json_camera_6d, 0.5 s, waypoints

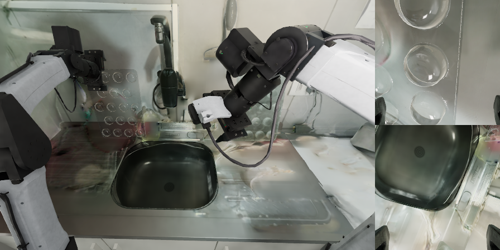R 68 3 421, -39 50 77, -37 -85 36, 85. L -341 -213 633, 0 -21 98, 0 -98 -21, 97. Camera 693, 1 -80 -60
{"right": {"position": [0.068, 0.003, 0.421], "rotation": [-0.840, 0.146, -0.523, -0.373, -0.855, 0.361], "gripper": 0.085}, "left": {"position": [-0.341, -0.213, 0.633], "rotation": [-1.000, -0.001, -0.002, 0.002, -0.977, -0.213], "gripper": 0.097}}

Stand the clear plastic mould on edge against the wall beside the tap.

{"right": {"position": [0.068, 0.003, 0.421], "rotation": [-0.841, 0.144, -0.522, -0.372, -0.855, 0.362], "gripper": 0.086}, "left": {"position": [-0.336, -0.234, 0.643], "rotation": [-1.000, -0.011, 0.014, 0.007, -0.965, -0.261], "gripper": 0.098}}
